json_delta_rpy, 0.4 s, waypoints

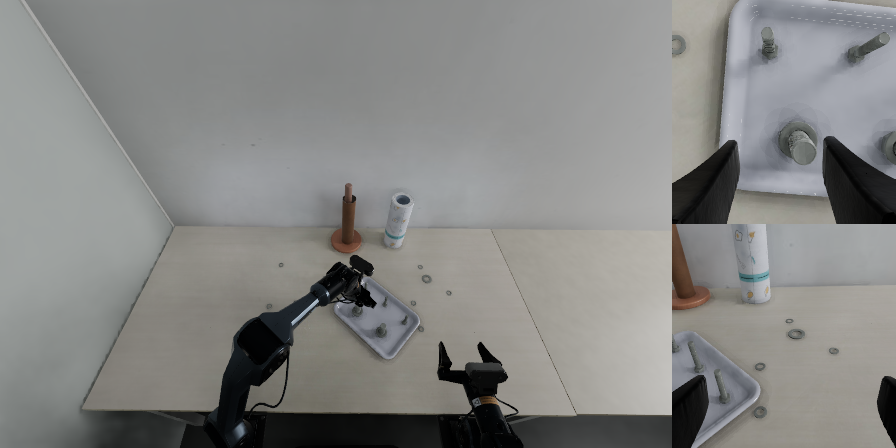R 180 -292 175, 97 -1 -24, -1 -100 -3, 100. L 366 -21 114, 27 -21 -94, -61 -79 0, 49. Camera -61 43 952, 66 0 -75, 0 -100 0

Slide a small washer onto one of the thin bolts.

{"left": {"position": {"x": 119.7, "y": 99.0, "z": -62.3}, "rotation": {"roll": -4.0, "pitch": -5.0, "yaw": 13.7}, "grip": 0.33}}
